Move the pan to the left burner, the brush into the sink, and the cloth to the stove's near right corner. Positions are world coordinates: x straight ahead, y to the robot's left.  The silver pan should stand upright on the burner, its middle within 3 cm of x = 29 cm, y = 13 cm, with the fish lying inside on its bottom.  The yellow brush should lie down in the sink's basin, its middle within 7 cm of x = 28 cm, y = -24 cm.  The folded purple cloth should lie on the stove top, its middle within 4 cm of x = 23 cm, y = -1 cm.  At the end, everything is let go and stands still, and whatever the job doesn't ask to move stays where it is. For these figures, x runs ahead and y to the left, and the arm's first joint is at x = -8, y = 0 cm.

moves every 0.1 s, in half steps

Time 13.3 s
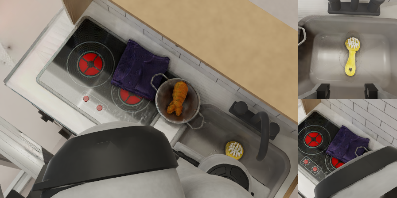C578 R535751265509599511585498448042e496604242

R459468539496476494500
R456486549497472492496
R454496549497472490500
R459500543497472490500
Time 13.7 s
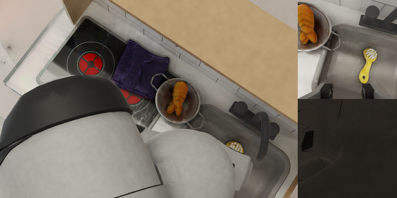C578 R526748275512599512594492467036e490600252

R458502547497472490500
R458502549495472492495
R460502547495472490495
R458502547495472490495
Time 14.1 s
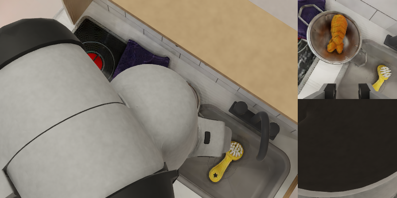C578 R517749285516598512598485489029e484601265

R458504545495472490500
R465504539495476492500
R471504534497480492500
R476502526496484494500
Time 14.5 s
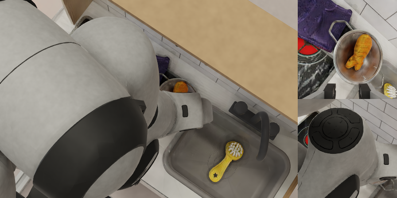C578 R510750294519597512598480506028e477603275

R487502513496492496500
R489500511498492498500
R489500511498490498500
R489502513498492496500
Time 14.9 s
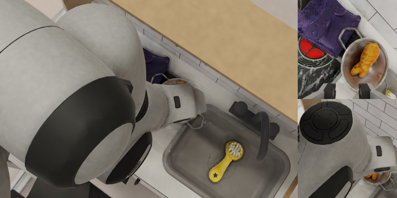C578 R508750296520597512597478513028e474604278

R489502513498494496500
R491502511498494496500
R493500510498494498500
R493500510498494498500
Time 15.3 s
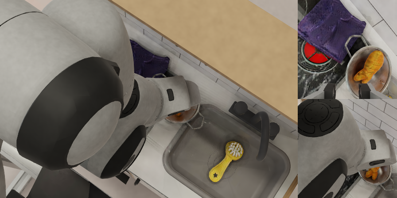C578 R505750299522597512595476518028e471604281

R491502509498494498500
R496502504
hold
hold
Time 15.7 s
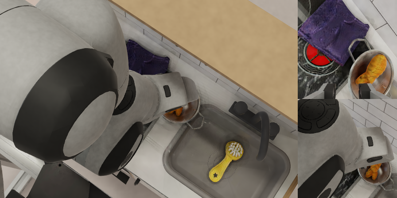C578 R504750300522597512595476520028e469605283

hold
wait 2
R504514502
R508530505
R510538507
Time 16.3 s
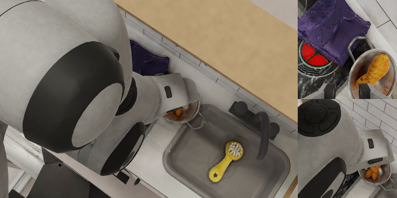C578 R505754300522597511595476521028e471608285

R508532507
R506520506
R504516504
R502510502500502502473
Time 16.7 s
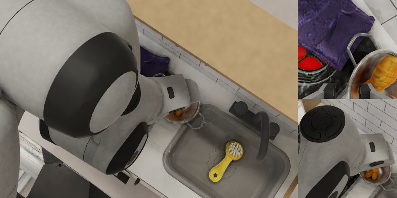C578 R507758301522597511595476520021e474613288

R500504502500502502473
R500498502502500500487
R500498502502500500495
R498500502500500500495
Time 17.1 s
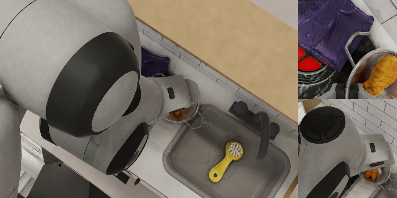C578 R507758301523597512595475520006e474613288

R498500502500500502495
R498488502
R498476502
R500460500
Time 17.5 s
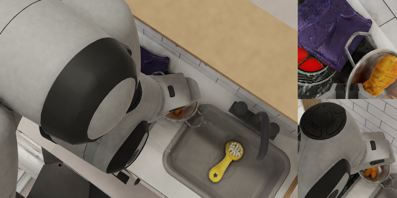C578 R506757301522597512595476520006e473611287

R502452496
R500470498
R500490498
hold
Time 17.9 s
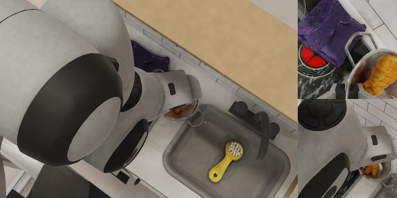C578 R506751301521597512595477520005e470605282

hold
hold
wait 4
R479498510
R460498519
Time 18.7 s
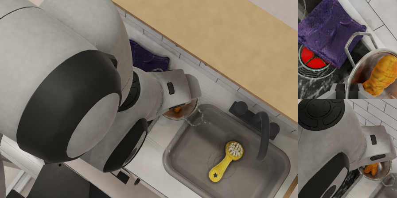C578 R504751302522597512595476520005e469605283

R442500528
R440500529
R442500528
R442500528
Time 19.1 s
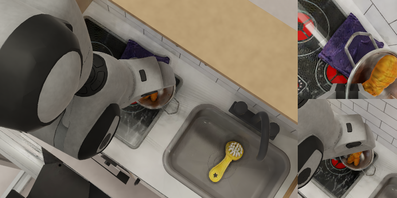C578 R492751308522597512595476520005e459605287

R442500528
R442498530
R442498530
R442500530
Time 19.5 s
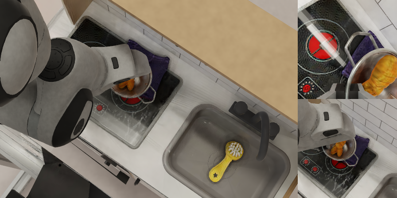C578 R480751314522597512595476520005e448604289

R442502528
R442502528
R442502528
R448504528
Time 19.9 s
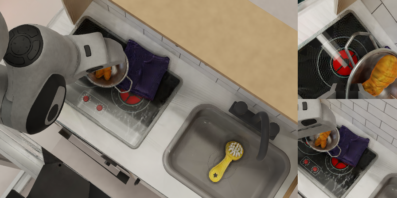C578 R467751320522597512595476520005e438604289

R469504518
R479510512
R481516511
R475518512
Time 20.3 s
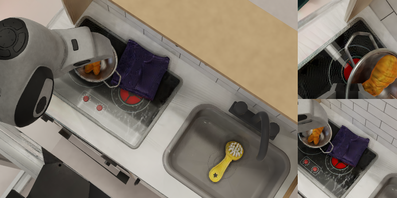C578 R463752323522597512595476520005e433605290

R481512507
R494512504
R498514504
R494520504
